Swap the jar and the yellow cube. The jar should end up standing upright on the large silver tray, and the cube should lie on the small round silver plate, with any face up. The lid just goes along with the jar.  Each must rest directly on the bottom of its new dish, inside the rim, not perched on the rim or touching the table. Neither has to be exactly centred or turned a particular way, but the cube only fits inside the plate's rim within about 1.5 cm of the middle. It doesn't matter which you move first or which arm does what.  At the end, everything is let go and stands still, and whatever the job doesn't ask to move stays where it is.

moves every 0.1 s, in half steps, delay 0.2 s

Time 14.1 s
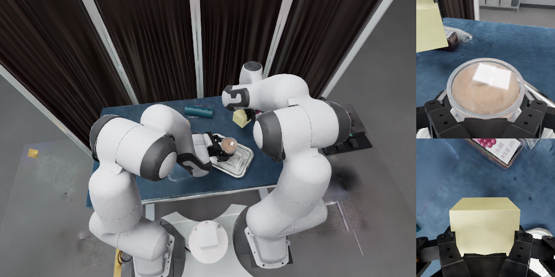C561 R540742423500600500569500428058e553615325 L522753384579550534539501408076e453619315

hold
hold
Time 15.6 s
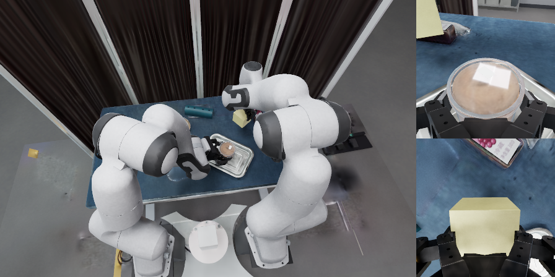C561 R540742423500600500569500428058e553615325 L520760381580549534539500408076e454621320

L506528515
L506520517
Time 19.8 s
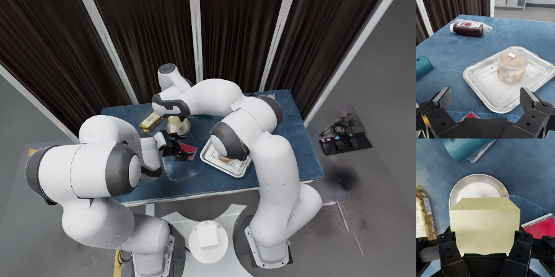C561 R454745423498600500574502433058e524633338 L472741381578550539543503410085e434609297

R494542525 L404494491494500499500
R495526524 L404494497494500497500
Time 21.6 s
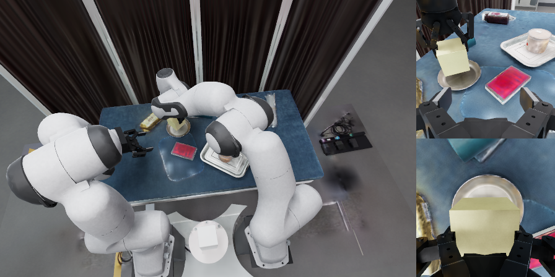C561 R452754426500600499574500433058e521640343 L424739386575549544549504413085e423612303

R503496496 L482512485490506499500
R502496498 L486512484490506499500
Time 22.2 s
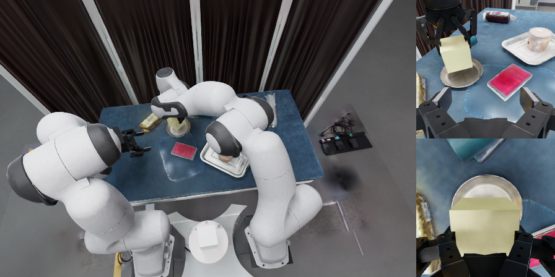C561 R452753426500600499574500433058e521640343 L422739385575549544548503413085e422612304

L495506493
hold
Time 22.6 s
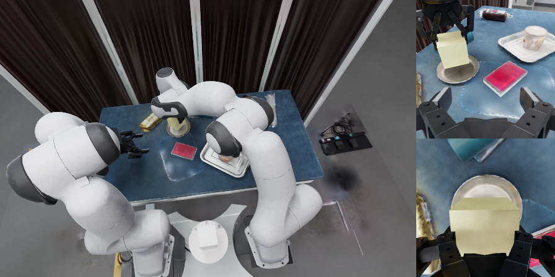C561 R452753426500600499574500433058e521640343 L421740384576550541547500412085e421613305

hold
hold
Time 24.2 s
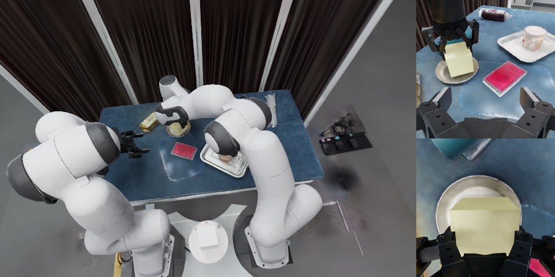C561 R454764424501600499574498433058e520643345 L421740384576550540547500412085e421613305

R488510514
R488510514504500501527
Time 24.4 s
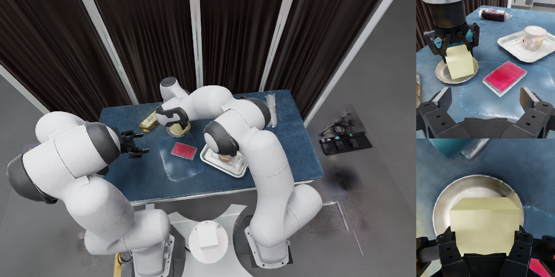C561 R454765424501600499574498433058e520644346 L421740384576550540547500412085e421613305

R488510514504500501527
R488510513502500500527
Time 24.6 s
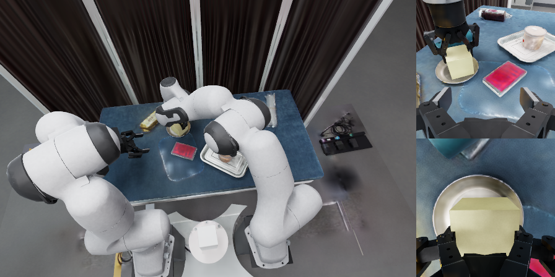C561 R454765424501600499574499433058e520644346 L421740384576550540547500412085e421613305

R490512511502500500522
R493510509500502500509
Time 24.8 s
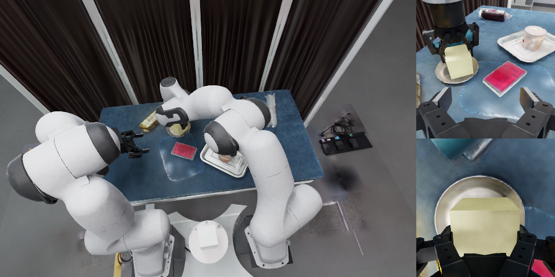C561 R454765425500600500575499433076e520644346 L421740384576550540547500412085e421613305

R495506505
R498502502
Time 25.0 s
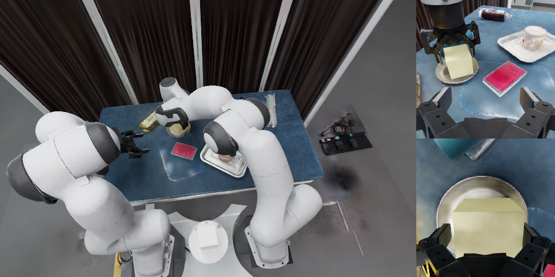C561 R453766425500600500575500433085e519645346 L421740384576550540547500412085e421613305

hold
R500496498
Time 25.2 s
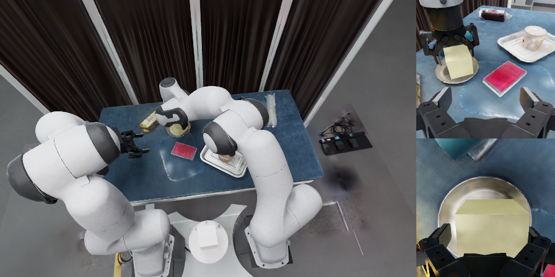C561 R453767426500600500574500433085e519646347 L421740384576550540547500412085e421613305

R503496496
R503496496
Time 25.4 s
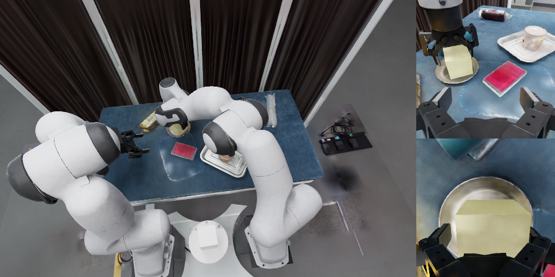C561 R453767426500600500574500433085e519646347 L421740384576550540547500412085e421613305

R503496496
R503496496
R503496496
R503468496
R503440496
R503410496
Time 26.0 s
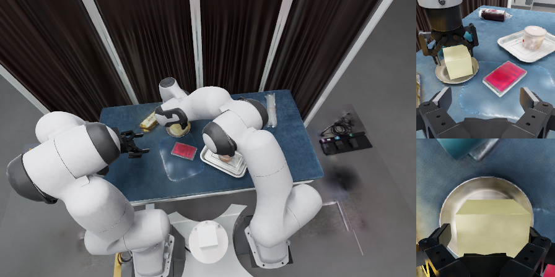C561 R453767426500600500574500433085e519646347 L421740384576550540547500412085e421613305

R503388494
R503380490
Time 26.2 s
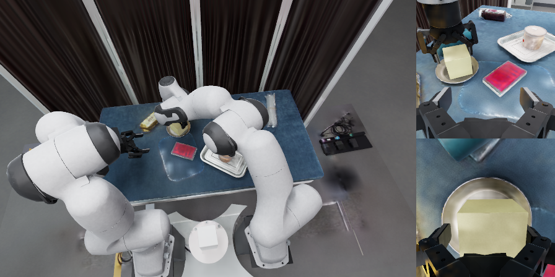C561 R452762427501600500574499433085e519644345 L421740384576550540547500412085e421613305

R504378488
R502400486
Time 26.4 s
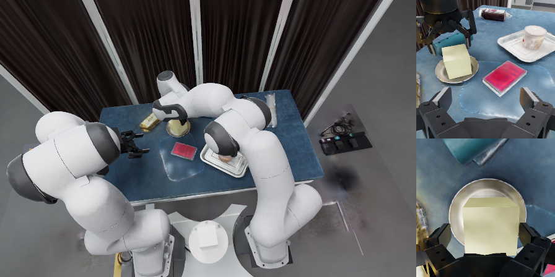C561 R453756428501600500574499433085e520642344 L421740384576550540547500412085e421613305

R500420486
R498456486
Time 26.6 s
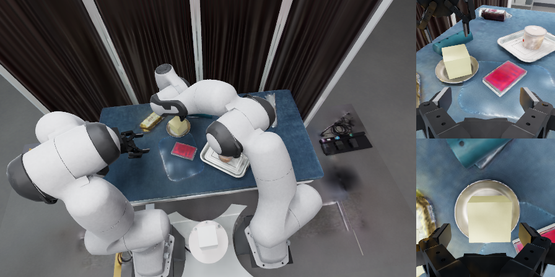C561 R453746428502600501574500433085e522638342 L421740384576550540547500412085e421613305

R498482488
R496498487
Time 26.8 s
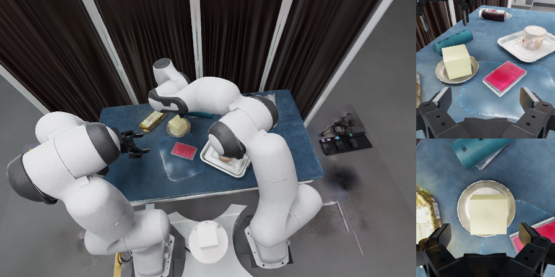C561 R453740428502600501574500433085e523635340 L421740384576550540547500412085e421613305

R496504487
R495504489
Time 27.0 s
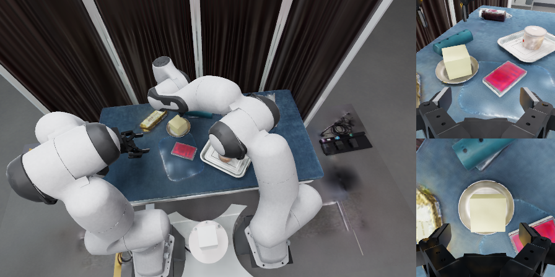C561 R453738427502600501574500433085e524634339 L421740384576550541547500412085e421613304

R499504492
R501502496
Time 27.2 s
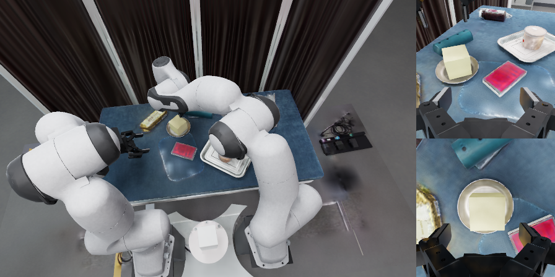C561 R453738427502600501574499433085e523634339 L421740384576550541547500412085e421613304

R504502499
hold
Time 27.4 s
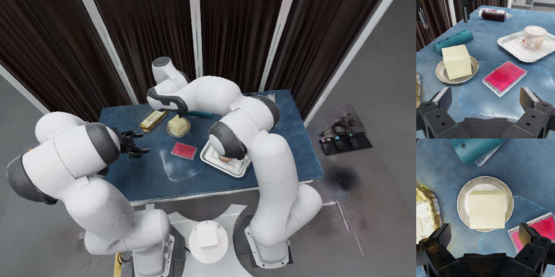C561 R452738426501600500574499432085e524634339 L421740384576550541547500412085e421613304

hold
hold
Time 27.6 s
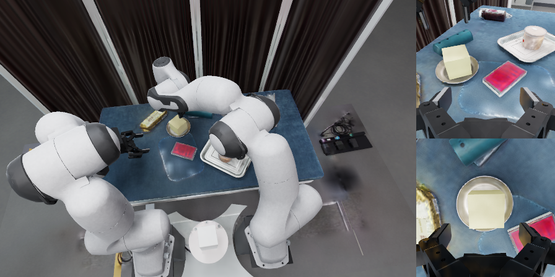C561 R453739426501600499573499432085e524634339 L421740384576550541547500412085e421613304

hold
hold
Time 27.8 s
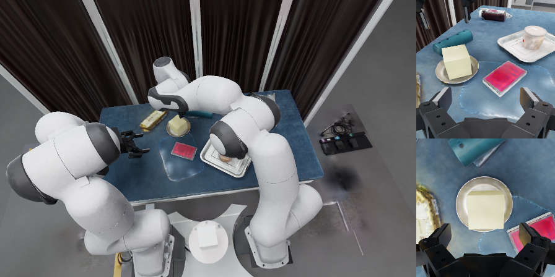C561 R453739426501600499573499432085e524634340 L421740384576550541547500412085e421613304

hold
hold
hold
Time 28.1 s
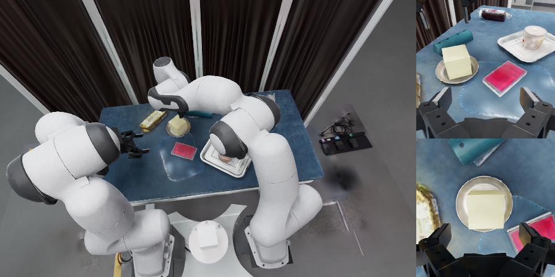C561 R453739426501600499574499432085e524634340 L421740384576550541547500412085e421613304

hold
hold
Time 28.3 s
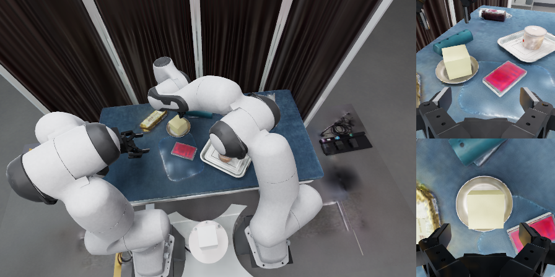C561 R453739426501600499574499433085e524634340 L421740384576550541547500412085e421613304

hold
hold
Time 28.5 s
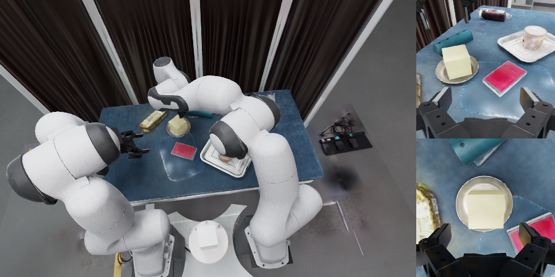C561 R453739426501600499574499433085e524634340 L421740384576550541547500412085e421613304

hold
hold
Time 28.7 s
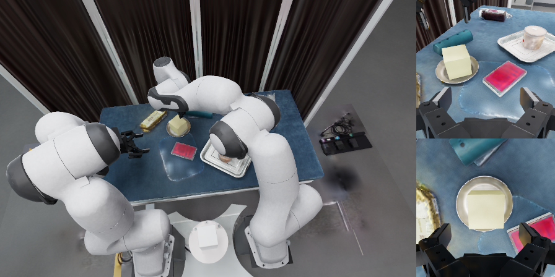C561 R453739426501600499574499433085e524634340 L421740384576550541547500412085e421613304

hold
hold
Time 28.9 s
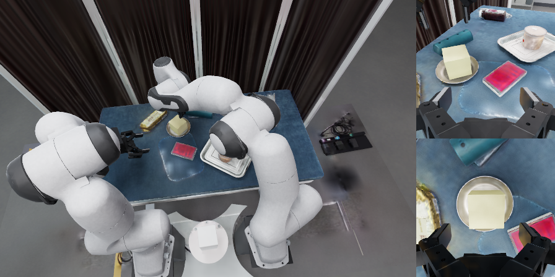C561 R453739426500600499574499433085e524634340 L421740384576550541547500412085e421613304

hold
hold
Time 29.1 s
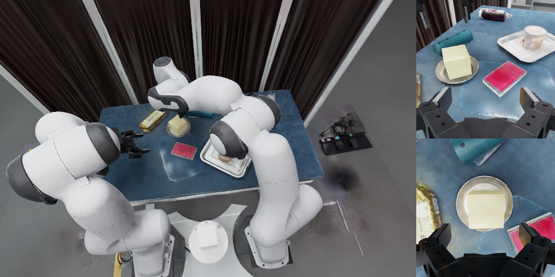C561 R453739426500600499574499433085e524634339 L421740384576550540547500412085e421613304

done
